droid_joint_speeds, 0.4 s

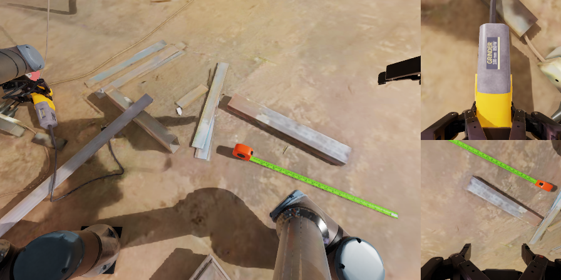R joints 44 -126 111 -95 -69 -42, 379 -421 412, 48 1 -88, -1 100 1, 88. L joints 112 -55 89 -123 -90 -7, 568 734 30, 0 -1 -100, -50 86 0, 54. Camera 78 -9 736, 41 0 -91, 2 -100 1

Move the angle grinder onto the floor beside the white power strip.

[0.00, 0.00, 0.00, 0.00, 0.00, 0.00, 0.00, 0.00, -0.07, -0.03, 0.10, 0.00, 0.00, 0.00]
